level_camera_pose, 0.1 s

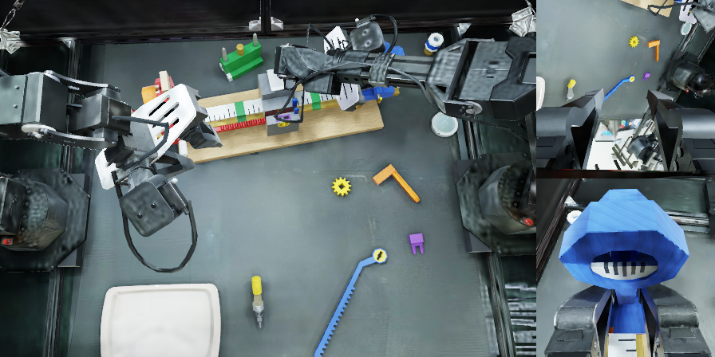R 211 757 418, 85 51 16, 18 2 -98, 18. L -87 534 185, 51 86 7, 77 -49 40, 43. Camera 885, 0 96 27, 100 0 0
R553689355585551516518502402018 L478634296551586507577451540043

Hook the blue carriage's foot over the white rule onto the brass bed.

R553691354585550516518501402000 L478634296551586507577451540044
